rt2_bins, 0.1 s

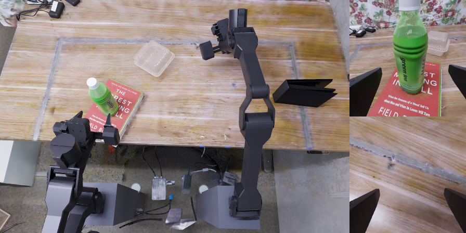R 599 -185 101, 57 19 -80, 38 -93 5, 85. L 260 232 179, 94 -7 -34, -8 -100 0, 86. Camera 3 -24 882, 35 1 -94, 2 -100 0

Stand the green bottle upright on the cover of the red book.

1 128 128 128 128 128 128 3 128 128 128 128 128 128 0
